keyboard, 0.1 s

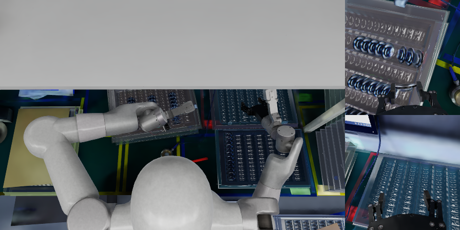R 334 1052 427, -22 58 79, 96 0 27, 71. L -41 1106 369, 14 94 32, 43 23 -87, 39. Camera 1222, -1 94 33, 100 1 0

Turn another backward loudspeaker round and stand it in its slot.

L> r1 w3 q14 l4 x15
